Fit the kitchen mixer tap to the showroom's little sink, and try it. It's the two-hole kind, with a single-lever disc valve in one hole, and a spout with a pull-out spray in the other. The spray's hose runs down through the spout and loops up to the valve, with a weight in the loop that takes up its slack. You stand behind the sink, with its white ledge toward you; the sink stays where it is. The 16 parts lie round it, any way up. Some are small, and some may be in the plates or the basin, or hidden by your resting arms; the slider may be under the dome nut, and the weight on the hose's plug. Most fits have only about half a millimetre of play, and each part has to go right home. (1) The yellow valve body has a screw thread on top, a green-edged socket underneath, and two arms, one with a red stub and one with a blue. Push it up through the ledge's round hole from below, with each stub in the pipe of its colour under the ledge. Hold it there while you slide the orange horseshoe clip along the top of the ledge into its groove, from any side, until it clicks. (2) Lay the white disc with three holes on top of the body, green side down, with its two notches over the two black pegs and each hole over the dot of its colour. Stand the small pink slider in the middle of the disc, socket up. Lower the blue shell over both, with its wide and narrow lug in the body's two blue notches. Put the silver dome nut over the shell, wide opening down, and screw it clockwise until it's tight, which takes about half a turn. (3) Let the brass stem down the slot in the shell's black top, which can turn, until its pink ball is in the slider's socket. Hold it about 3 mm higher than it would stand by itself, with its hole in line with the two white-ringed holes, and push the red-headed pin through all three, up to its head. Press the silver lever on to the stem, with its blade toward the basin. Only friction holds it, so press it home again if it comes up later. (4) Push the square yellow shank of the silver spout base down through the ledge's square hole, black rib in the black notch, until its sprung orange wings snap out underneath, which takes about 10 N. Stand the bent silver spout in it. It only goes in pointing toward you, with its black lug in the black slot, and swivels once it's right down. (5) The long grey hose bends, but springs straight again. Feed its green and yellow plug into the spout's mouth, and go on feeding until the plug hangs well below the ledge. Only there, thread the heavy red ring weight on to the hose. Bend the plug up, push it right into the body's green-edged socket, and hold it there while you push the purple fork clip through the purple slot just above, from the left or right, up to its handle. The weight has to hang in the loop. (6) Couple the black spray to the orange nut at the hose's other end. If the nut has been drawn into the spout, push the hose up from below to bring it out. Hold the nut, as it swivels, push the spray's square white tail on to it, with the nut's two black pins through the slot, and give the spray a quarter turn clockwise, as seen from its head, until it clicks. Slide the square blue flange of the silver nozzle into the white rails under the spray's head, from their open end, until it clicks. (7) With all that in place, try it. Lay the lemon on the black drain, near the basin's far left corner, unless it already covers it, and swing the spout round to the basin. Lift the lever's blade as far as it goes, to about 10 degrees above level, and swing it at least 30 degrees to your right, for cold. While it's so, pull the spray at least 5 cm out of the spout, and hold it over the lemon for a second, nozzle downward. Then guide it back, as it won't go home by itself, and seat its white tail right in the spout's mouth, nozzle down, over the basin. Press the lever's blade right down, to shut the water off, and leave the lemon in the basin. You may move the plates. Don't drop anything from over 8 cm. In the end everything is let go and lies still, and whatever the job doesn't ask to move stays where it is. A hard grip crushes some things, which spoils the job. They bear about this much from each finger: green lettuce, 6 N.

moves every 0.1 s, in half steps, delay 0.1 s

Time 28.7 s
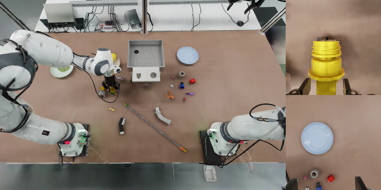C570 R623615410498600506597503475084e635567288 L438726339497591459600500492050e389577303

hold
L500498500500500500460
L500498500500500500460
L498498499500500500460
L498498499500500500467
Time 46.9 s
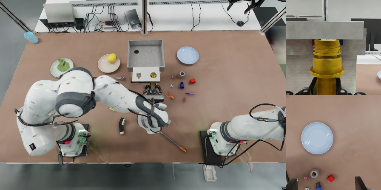C570 R623615410498600506597503475084e635567288 L516693349500500600600500500026e437605293

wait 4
L497498498
L498496499
L498494499
L501496498
hold
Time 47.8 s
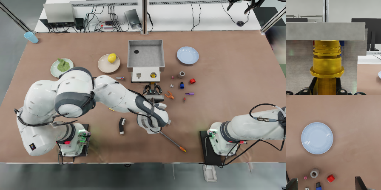C570 R623615410498600506597503475084e635567288 L516693349499500600600500501026e436605293

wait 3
L499498497
L501494498
L501494498
L501496498
hold
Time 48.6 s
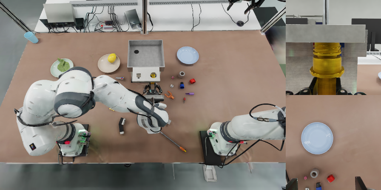C570 R623615410498600506597503475084e635567288 L516692349499500600600500501026e436604293

hold
hold
L501498498
L502496497
L502496497
L502498497
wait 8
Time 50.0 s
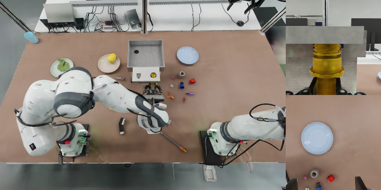C570 R623615410498600506597503475084e635567288 L516692349499500600600501501026e436604293

hold
hold
hold
L499498502
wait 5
L499498502
L498494503
L498494503
L498496503
hold
hold
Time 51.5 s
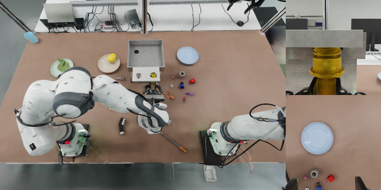C570 R623615410498600506597503475084e635567288 L516691349499500600600501501026e436603293

hold
hold
hold
L497498501
L498496499
L500496500
L501496498
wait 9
L499498502
L502494501
L502492501
L502492501
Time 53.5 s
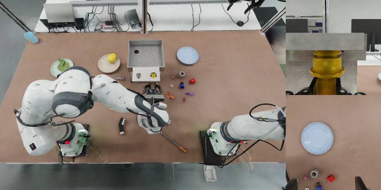C570 R623615410498600506597503475084e635567288 L516690349499500600600501501026e435603293

L502492501
L500492500
L500494500
L500494500
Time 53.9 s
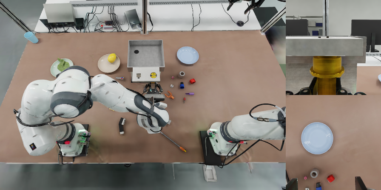C570 R623615410498600506597503475084e635567288 L516689349499500600600501501026e435602292

L500494500
L500494500
L500494500
L502494501
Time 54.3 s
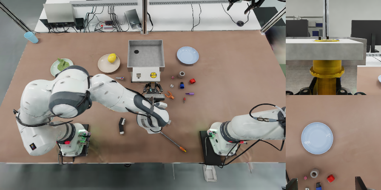C570 R623615410498600506597503475084e635567288 L516688349499500600600501501026e435601292

L503492499e495500509
L503494499e495500509
L502492501
L502490501
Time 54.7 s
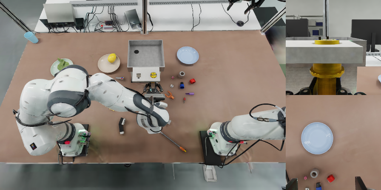C570 R623615410498600506597503475084e635567288 L516687349499501600600501501026e434601293

L502488501
L503488499
L502488501
L502488501
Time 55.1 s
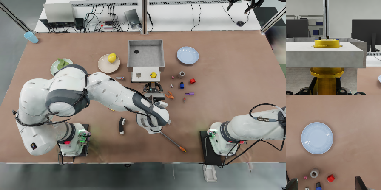C570 R623615410498600506597503475084e635567288 L516686349499501600600501501026e433600293

L502488501
L502488501
L502488501
L502490501
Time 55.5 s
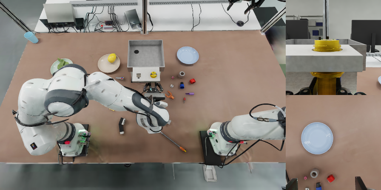C570 R623615410498600506597503475084e635567288 L516685349499501600600501501026e433599293

L502490501
L502490501
L502490501
L502490501
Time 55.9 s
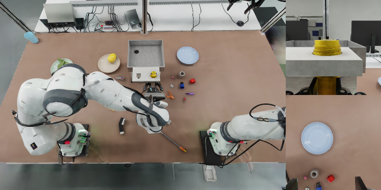C570 R623615410498600506597503475084e635567288 L516683349499500600600501501026e432599293

L502490501
L502490501
L502490501
L502490501
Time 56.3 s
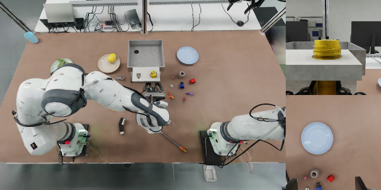C570 R623615410498600506597503475084e635567288 L516682349499500600600501501026e432598293

L502490501e498500508
L502490501e498500508
L502490501
L502490501
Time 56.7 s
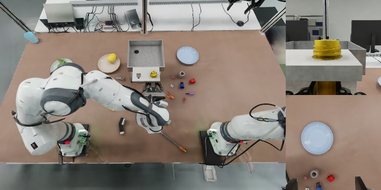C570 R623615410498600506597503475084e635567288 L516682349499501600600501501026e431598293

L502490501
L500500500500500500490
hold
hold
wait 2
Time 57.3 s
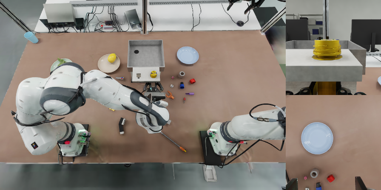C570 R623615410498600506597503475084e635567288 L516682349499502600600501501026e431598294

R491516488500496500460
R481532477500492500460
R470552461500484500460
R460566446500480500471
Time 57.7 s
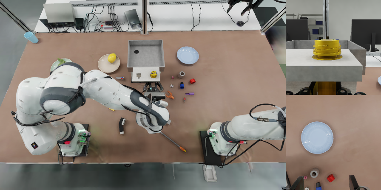C570 R622617410498600505597503476061e634567287 L516682349499502600600501501026e431598294

R457572432500476500486
R467554438500482500500
R468554437502480501500
R466556436502480501500
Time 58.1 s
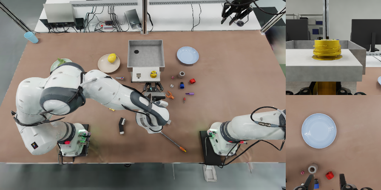C570 R616627404499600504599501485040e633566282 L516682349499502600600501501026e431598294

R461566432502478501500
R468554441501482503500
R466556440501480503500
R464558439502480504500
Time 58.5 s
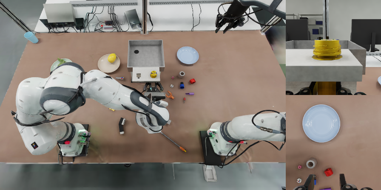C570 R611635397500600503600500494040e633565275 L516682349499502600600501501026e431598294

R459564436502478504500
R467552443502482504500
R466552440501482503500
R464554439502480504500
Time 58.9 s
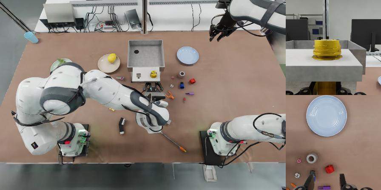C570 R606644390500600503600500502040e632564271 L516682349499502600600501501026e431598294

R459562436502478504500
R467550445502482504500
R468552441501480503500
R466554440500480504500
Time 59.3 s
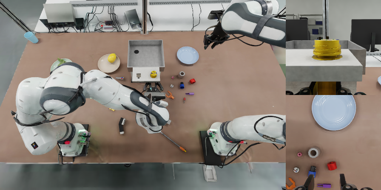C570 R601653384500600503599499511040e632564267 L516682349499502600600501501026e431598294

R461562437500478504500
R469550446502482504500
R468552444502482504500
R466552440502480504500
